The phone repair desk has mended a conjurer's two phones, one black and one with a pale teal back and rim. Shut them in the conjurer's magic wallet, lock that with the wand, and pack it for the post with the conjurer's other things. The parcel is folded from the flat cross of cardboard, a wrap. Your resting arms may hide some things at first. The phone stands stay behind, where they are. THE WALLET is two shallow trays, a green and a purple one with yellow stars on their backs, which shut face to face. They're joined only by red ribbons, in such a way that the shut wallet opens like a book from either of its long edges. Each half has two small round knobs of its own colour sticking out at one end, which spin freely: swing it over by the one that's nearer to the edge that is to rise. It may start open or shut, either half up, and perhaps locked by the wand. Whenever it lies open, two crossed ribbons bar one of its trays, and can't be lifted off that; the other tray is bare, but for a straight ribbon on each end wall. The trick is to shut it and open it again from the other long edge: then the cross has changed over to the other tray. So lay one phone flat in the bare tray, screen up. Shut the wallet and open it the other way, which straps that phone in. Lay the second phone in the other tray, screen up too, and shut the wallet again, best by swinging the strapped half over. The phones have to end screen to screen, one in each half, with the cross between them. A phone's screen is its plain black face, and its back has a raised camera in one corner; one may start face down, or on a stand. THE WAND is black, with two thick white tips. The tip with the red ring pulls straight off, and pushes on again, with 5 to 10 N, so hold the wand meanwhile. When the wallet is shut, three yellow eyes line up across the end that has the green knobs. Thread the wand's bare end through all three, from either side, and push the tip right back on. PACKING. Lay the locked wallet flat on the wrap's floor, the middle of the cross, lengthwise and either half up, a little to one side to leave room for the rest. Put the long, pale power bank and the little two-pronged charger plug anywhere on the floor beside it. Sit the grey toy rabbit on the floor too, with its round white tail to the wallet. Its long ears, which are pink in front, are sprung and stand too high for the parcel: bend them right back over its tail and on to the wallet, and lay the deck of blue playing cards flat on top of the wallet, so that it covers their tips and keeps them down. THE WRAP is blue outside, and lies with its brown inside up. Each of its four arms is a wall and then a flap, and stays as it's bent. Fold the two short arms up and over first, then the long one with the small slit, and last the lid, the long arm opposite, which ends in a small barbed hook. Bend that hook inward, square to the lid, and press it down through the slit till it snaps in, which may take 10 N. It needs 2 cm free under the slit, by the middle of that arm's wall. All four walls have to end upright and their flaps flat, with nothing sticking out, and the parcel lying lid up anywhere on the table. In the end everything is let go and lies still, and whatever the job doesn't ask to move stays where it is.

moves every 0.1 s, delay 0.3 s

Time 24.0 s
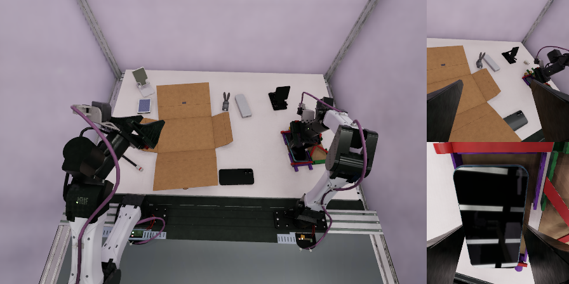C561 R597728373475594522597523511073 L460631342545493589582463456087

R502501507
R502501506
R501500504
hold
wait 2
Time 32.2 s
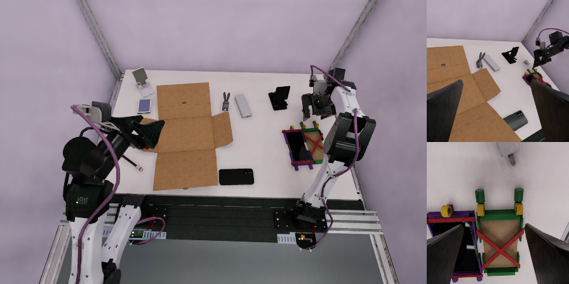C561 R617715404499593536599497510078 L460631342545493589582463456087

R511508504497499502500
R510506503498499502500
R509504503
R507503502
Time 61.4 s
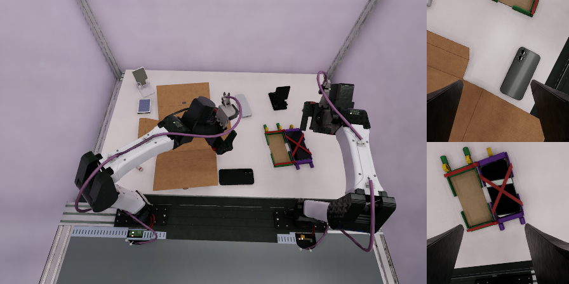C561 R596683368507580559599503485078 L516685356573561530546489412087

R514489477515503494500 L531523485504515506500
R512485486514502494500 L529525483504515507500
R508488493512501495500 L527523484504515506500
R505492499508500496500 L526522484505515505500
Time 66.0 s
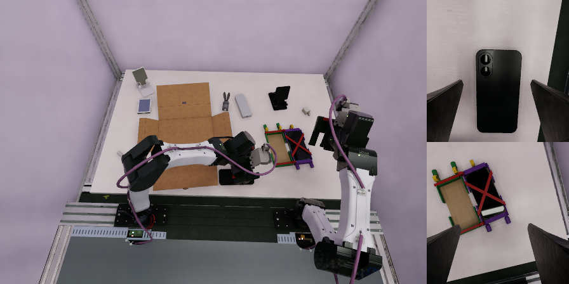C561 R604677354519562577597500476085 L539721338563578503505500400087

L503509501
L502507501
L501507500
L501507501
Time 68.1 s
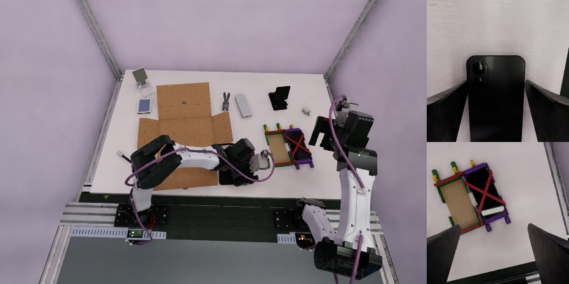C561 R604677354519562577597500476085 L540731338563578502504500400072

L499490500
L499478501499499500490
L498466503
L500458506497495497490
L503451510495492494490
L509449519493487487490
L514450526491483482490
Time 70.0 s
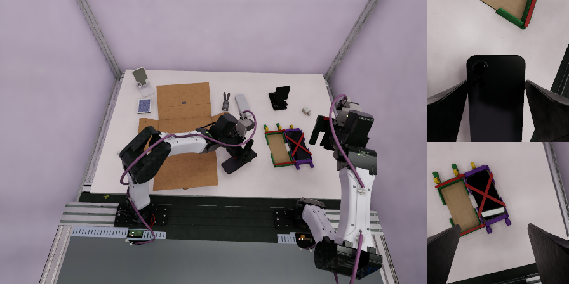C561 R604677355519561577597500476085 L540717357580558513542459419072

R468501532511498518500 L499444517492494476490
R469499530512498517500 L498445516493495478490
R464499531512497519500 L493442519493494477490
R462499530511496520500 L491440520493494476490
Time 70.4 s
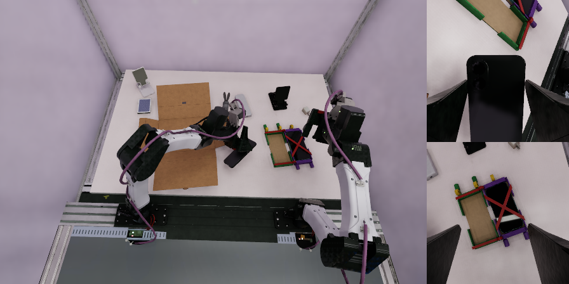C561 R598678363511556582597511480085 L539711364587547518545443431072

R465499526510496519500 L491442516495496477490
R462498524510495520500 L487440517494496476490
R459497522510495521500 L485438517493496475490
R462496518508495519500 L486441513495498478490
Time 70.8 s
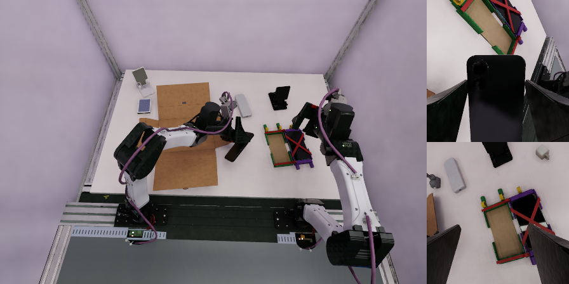C561 R587678373499547588594529486085 L536704371591535522541428444072

R459496516508494520500 L481438513494498477490
R457495515508493522500 L476435512494499475490
R463497511507494519500 L478440508496499478490
R461497508505493520500 L473440508495500478490
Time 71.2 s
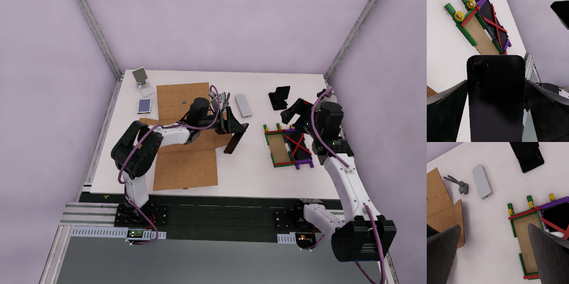C561 R577678380487539591589545493085 L532698377594524526533417456072

R461495505505493520500 L471439506495501478490
R462494504505492519500 L471441503496502479490
R460496500504491520500 L465441502496502479490
R459496498504490521500 L462441499496503479490
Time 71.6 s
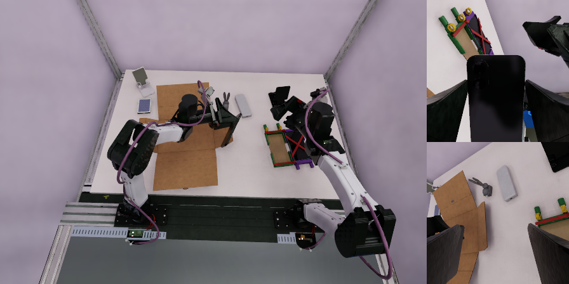C561 R567677383476531592580560501085 L525690382595512529522408467072

R463496497503491519500 L466445496497503481490
R458495493503489521500 L469449494498504484490
R455493490502488523500 L474453492500504486490
R465494490502490518500 L482460491502504490490
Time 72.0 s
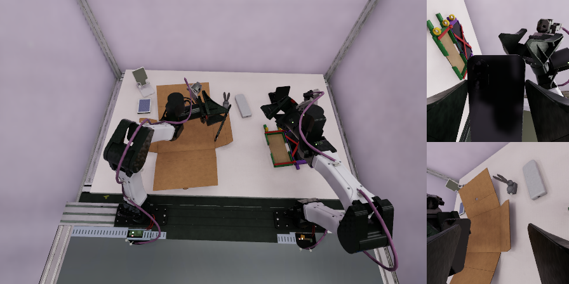C561 R556677384465522591569572509085 L515682385595500530507403477072

R464493486501489519500 L488466491503503493490
R464491483501488521500 L493471492504502495490
R457492476500485524500 L495474493505501496490
R455495472498483524500 L495476495505500497490
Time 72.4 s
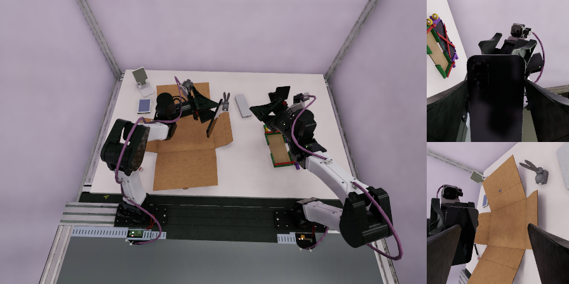C561 R545676383453514587554583516085 L508676385595492529497402483072

R468494478498487519500 L495477496505500497490
R474490479499489517500 L495478496505499497490
R479489479500490516500 L495478497505499497490
R478493478499490514500 L495478497505499497490
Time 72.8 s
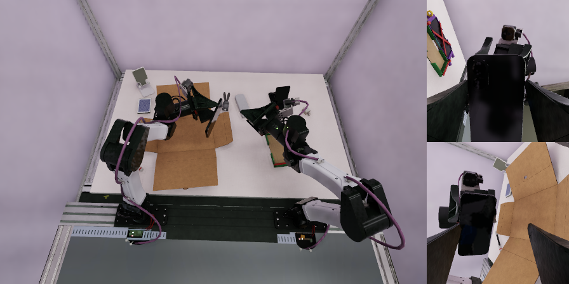C561 R534676378442505581537590521085 L508675384596491527495402483072

R482498481498491511500 L495477497505499497490
R485498485498493509500 L495477497505499497490
R487498488498494508500 L495477497505499497490
R487500489498494506500 L495477497505499497490
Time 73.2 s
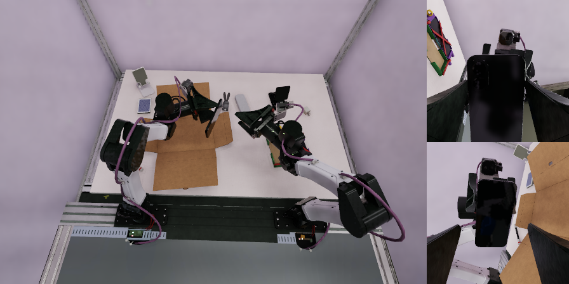C561 R527673373434496575522595523085 L508675384596491527495402483072

R487502490498495505500 L495478497506499497490
R488503491498495504500 L495480497505500498490
R488502493498496504500 L496486499504500498490
R489503495498498503500 L498494501
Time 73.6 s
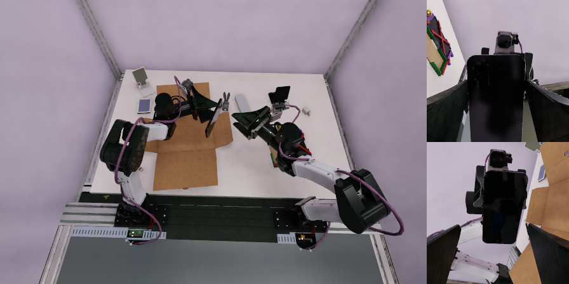C561 R523671371431492572513596524085 L508674384596490527494402483072

R491502497 L498496502
R494500497 L498496502
R498498499 L498497502
R499497500 L498497502
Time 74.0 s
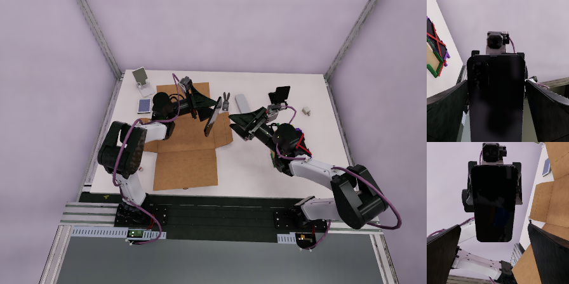C561 R520672370429491569510597523085 L507670383596488526493402480072

R499498499 L498497502
R499498499 L498497503
R499498499 L498497503
R499498499 L499497502
R499498499 L499497502
R499498499 L499497502
L499497502
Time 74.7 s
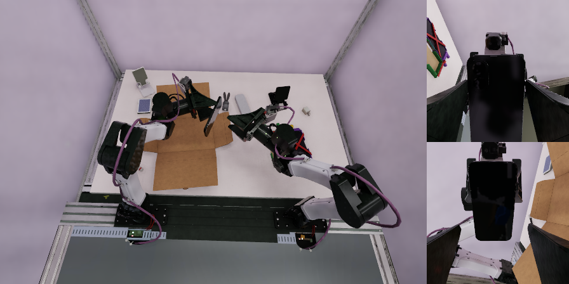C561 R519672369428491569509597522085 L507670383596487526493402479072

L499497502
L499497502
L499498502
L500497501
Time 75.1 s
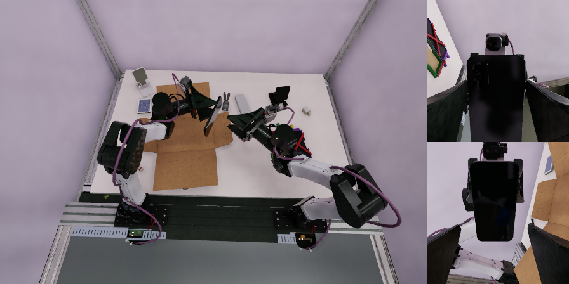C561 R518672369428491569508597522085 L507670383596487526493402479072

L500498501
L500498501
L501498501
L500498501
L500498501
L500498501
L500498501
L501498501
L500498501
L501498501
L501498501
R497500501 L501498501
R493500502500499500500 L500498501
R485500506499498500500 L500498501
R479500510498497500500 L500498501
R474498514498498500500 L501498501
R475494514 L501498501
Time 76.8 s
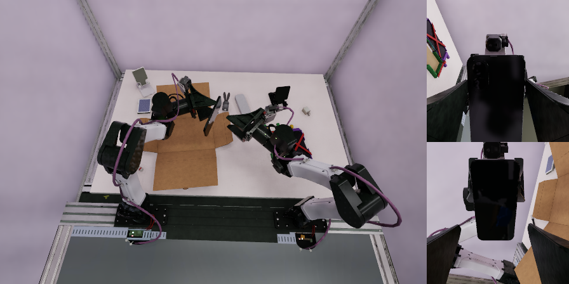C561 R517672369428490569508597522085 L507670383596487526492402479072

R482493511500499501500 L500498501
R486495511 L500498501
R489495511 L501498501
R489494510 L500498501
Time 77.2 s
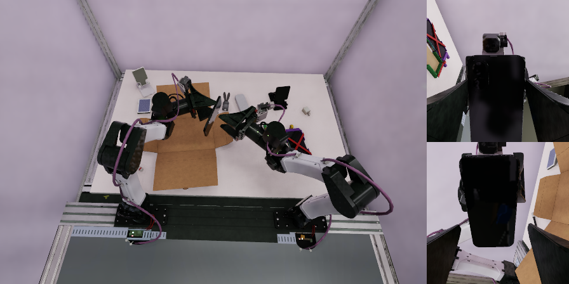C561 R511673370426492566508598520085 L507670383596487526492402479072

R488494509 L500498501
R489495509 L500498501
R488495510 L501498501
R491496509 L500498501
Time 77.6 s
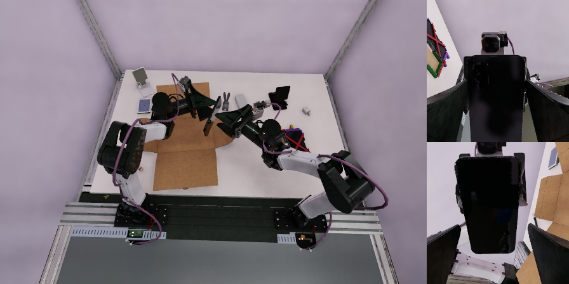C561 R508673372425492566508598520085 L507670383596487526492402479072

R492495508 L500498501
R493495508 L501498501
R493495507 L501498501
R494495507 L500498501
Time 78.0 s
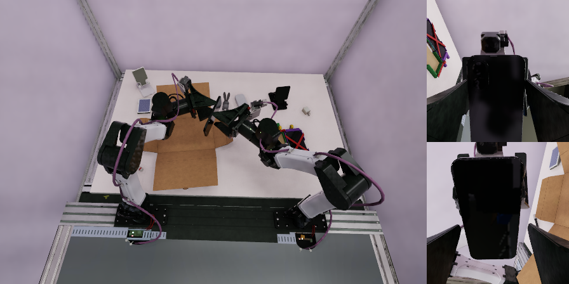C561 R505673373425493566508598520085 L507670383596487526492402479072

R496495506 L500498501
R497495506 L501498501
R497495506 L500498501
R497495506 L500498501
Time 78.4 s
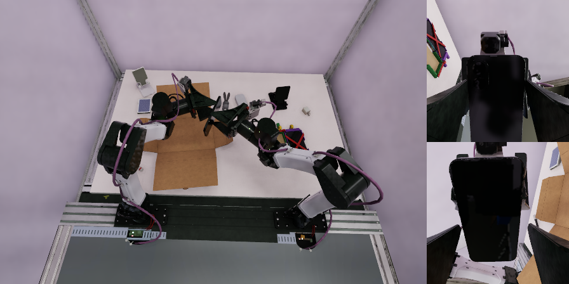C561 R504673373425493566508598520085 L507670383596487526492402479072

R497495506 L501498501
R497495505 L501498501
R498498504 L501498501
R499500502 L501498501
R500502502 L500498501
L501498501
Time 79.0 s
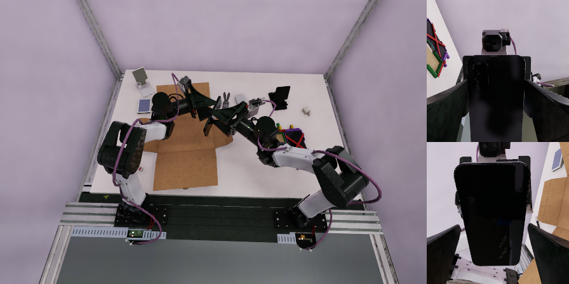C561 R503672374425491566507598521085 L507670383596487526492402479072

L500498501
L500498501
L500498501
L501498501
L500498501
L501498501
L500498501
L500498501
hold
L501498501
L500498501
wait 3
R500500499500500500460
R500500499500500500460
R500500500500500500460
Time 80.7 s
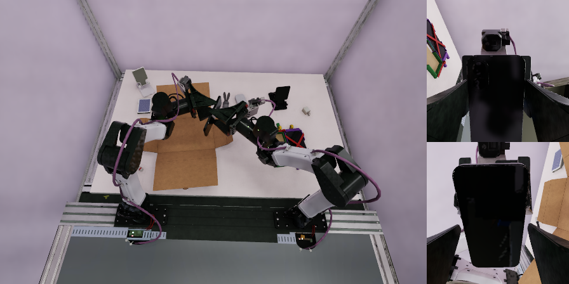C561 R503672375426492566507598521085 L507670383596487526492402479072

R500499500500500500460
R500499500500500500460
R500499499500500500460
hold
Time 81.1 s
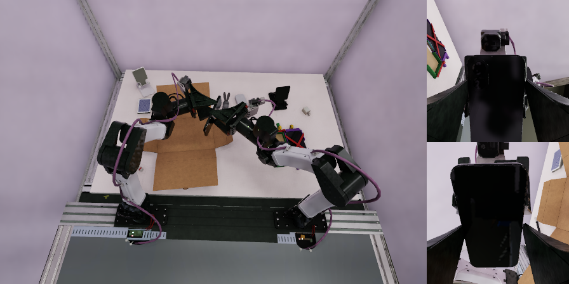C561 R503672375426492566507598520072 L507669383596487526492402479072

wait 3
L500500500500499500515
L500500500500500500515
L500500500500500500515
R501498500 L500501500
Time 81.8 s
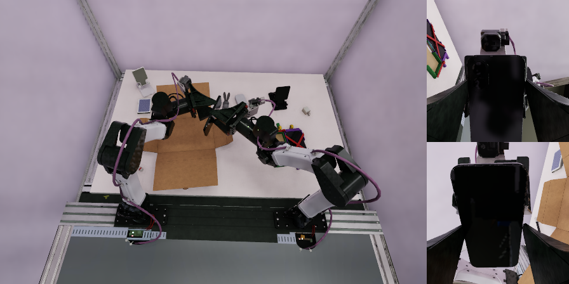C561 R503672375426492566508598521072 L507669383596487526492403479072

R501496499 L500503500
R501496500 L500503500
R501496499 L500503500
R501496499 L496503501
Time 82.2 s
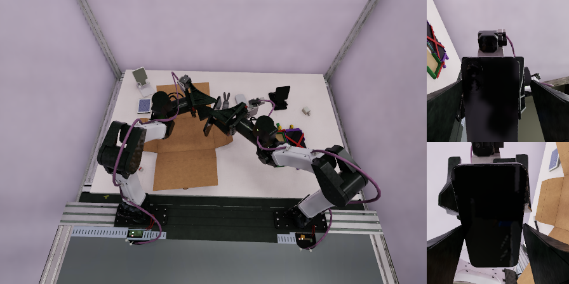C561 R503673375426493566509598519072 L507669383596486526492403478086

R501496499 L492503503
R501496500 L481502507
R501496500 L473502510
R501496500 L468502515498499501500
R501496499 L468505517496498501500
R502497500 L471507522493493502500
R503496501 L472509528490489503500
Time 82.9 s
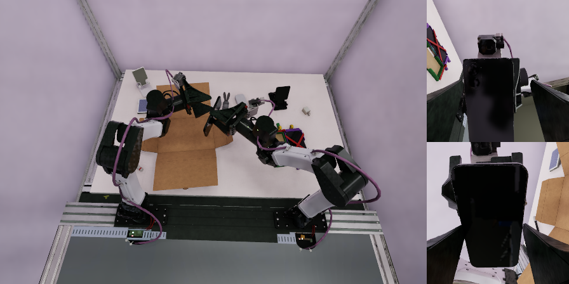C561 R503673375426493566508598519072 L502667386595485528492403477087

R503496501 L482512522489491503500
R505497499 L481512526488487504500
R508497497501500501490 L478511529488483505500
R508497497 L482509524490485505500
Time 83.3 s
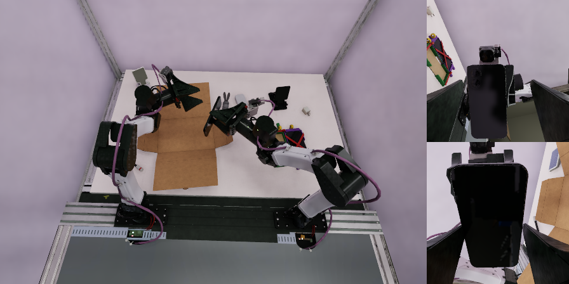C561 R503673375426493566508598519072 L492664392593485535494403476087

R513500500501502498490 L476511527489482507500
R517504502501503495490 L472516527488481508500
R523510509501505488490 L466523528485478510500
R526517515502506482490 L460526528484476512500
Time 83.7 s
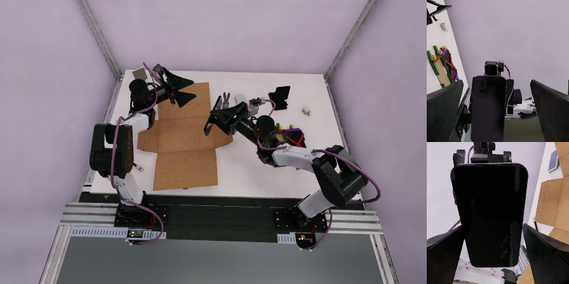C561 R504673375426494567509598519072 L485664401587491549499401484087

R528523519501506477490 L458531523483477514500
R528525521501505474490 L457535518482478515500
R529521520501504473490 L457540511481479516500
R530517517501503473490 L456544506480480516500
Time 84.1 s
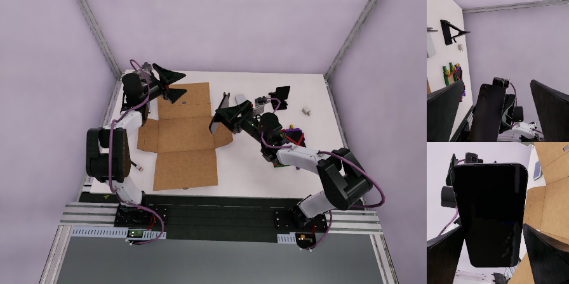C561 R510677380431502572520596517072 L474665409574502567509401493087

R521509509502500480490 L469538501484487513500
R523511506501499481490 L469537496484489513500
R526513505500499480490 L468538492484489514500
R523508505500499483490 L474532491486491512500
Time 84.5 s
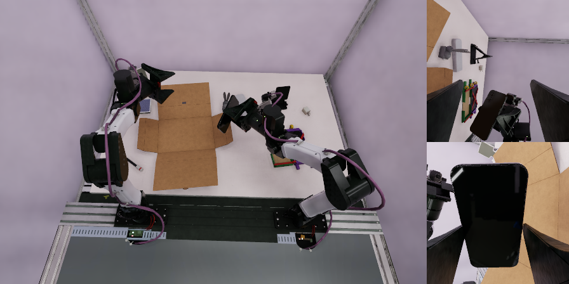C561 R520686387439521576545588512072 L461671414556520580520403510087

R527507504500498482490 L471533487485491513500
R529508503500497481490 L470534484484492514500
R525506501500497484490 L474532484485493512500
R530508499498497483490 L471535480484493513500
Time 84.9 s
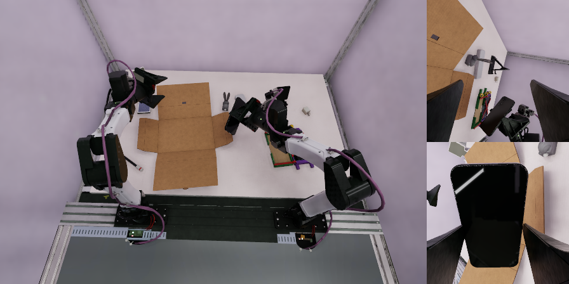C561 R527692389444534576560580508072 L453678414545534583528407523087

R530510496497496482490 L471537476483493513500
R527508496498495484490 L475534476484495512500
R531509494497495483490 L474534472482495512500
R533511492495494483490 L474535468481496513500
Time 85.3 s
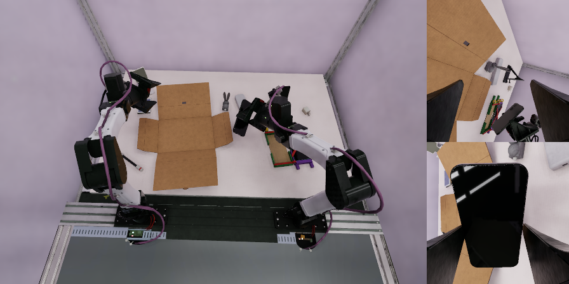C561 R536698390452547574574568505072 L443685411531549582535414538087

R529510491495493484490 L477533469482497512500
R531511488494492484490 L476534464481497512500
R532514485492491484490 L476534461480498512500
R530514484492491485490 L479533461480498510500
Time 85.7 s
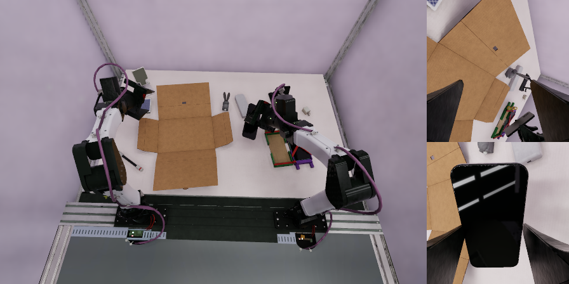C561 R547703389460559570584554502072 L434691406519562576540424551087

R531516481490491486490 L479534457478499510500
R531517478489490486490 L480534454477500510500
R529517477488490487490 L482532454478500509500
R530518474487489488490 L483531451477501509500
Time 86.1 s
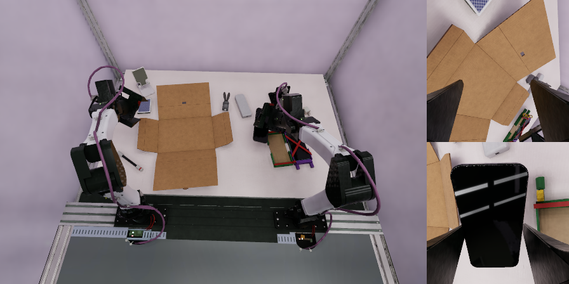C561 R556706387466568565590542503072 L427697399509572569544435561087

R530519471485488488490 L484530448477501509500
R527518471485488490490 L486530448477502507500
R522519472485488492490 L487530443475502507500
R517518474485489494490 L488531439473503506500
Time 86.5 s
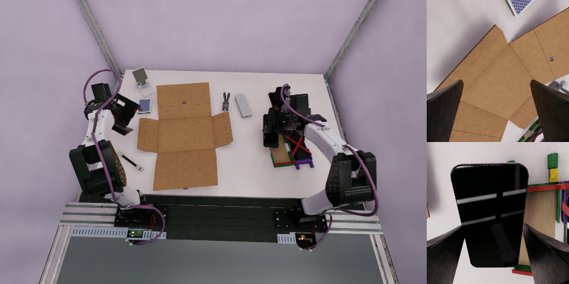C561 R567711382473579556596529505072 L419703389499583556548451573087

R512517477486490496490 L491531439473503505500
R507514481488493499490 L493530437473504504500
R503511486491495500490 L496529438473504503500
R499508489493496501490 L499528439474504502500
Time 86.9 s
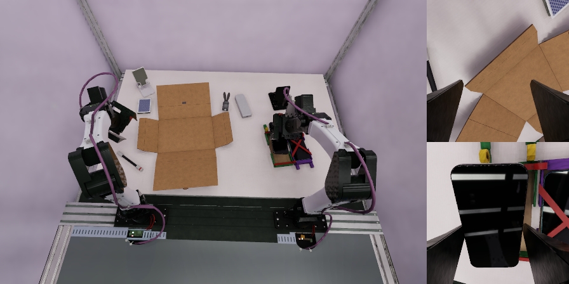C561 R574715377477586546597521509072 L414706381492589545550464579087

R497506491494497502490 L501525445477504501500
R497505491494497502490 L503525451479504500500
R497503492495498503490 L504524456481504499500
R497502492495498503490 L505524460482503498500
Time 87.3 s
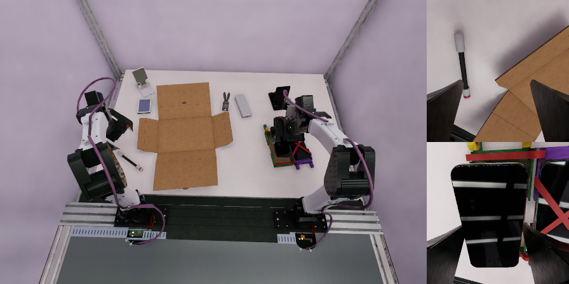C561 R577718374478590538598518512072 L409709370487594531553480583087

R497501492496498503490 L506524462483503497500
R497501493496498503490 L507523464484503497500
R496501493496498503490 L508522466485502497500
R496501493496498503490 L509523468486502497500
